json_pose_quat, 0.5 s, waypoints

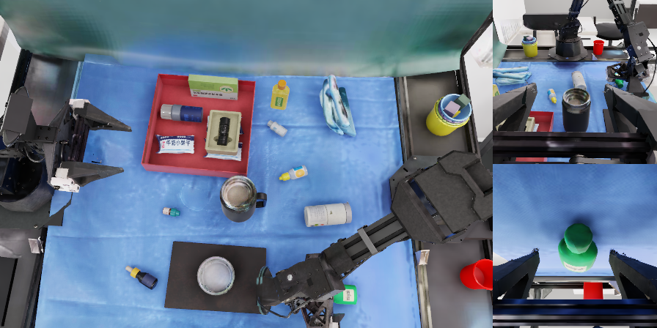R -218 -230 26, 0 -60 -80, 100 0 0, 69. L -9 185 301, -3 -100 -6, -100 3 -1, 69. Camera -272 -29 942, 35 0 -94, 3 -100 1
{"right": {"position": [-0.218, -0.230, 0.026], "rotation": [0.222, 0.671, 0.671, -0.225], "gripper": 0.069}, "left": {"position": [-0.009, 0.185, 0.301], "rotation": [0.489, 0.506, -0.524, 0.480], "gripper": 0.069}}

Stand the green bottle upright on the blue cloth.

{"right": {"position": [-0.215, -0.236, 0.018], "rotation": [0.234, 0.672, 0.666, -0.225]}}
